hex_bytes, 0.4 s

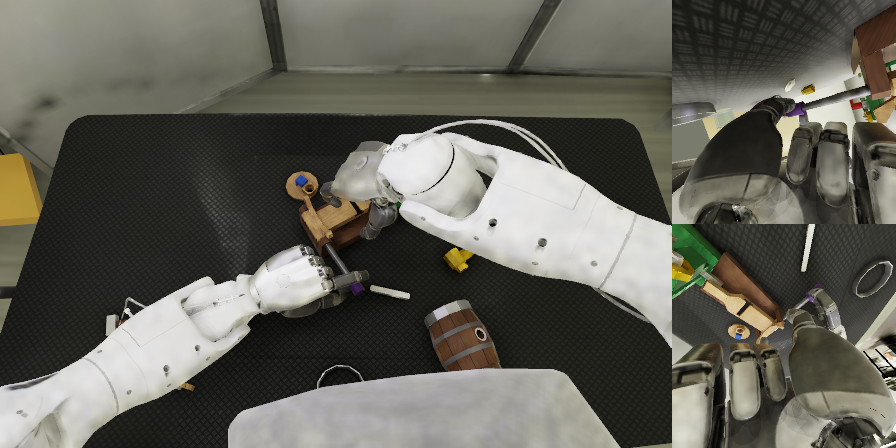R 30 657 324, 2 100 1, 63 0 -78, 54, tips -47 -65 202, -43 -128 202, -18 -77 99, 1 -78 93, 19 -85 82. L 28 734 234, 73 63 26, 48 -75 46, 14, tips -42 87 192, -43 111 195, -21 74 101, -1 77 95, 18 83 84. Camera 786, 0 91 42, 100 0 0

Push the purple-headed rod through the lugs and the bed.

80080080080080080069180080080080080080080080080080080080080080080084B8037EE800800800FFF800800800800800800800800800800800800800800800
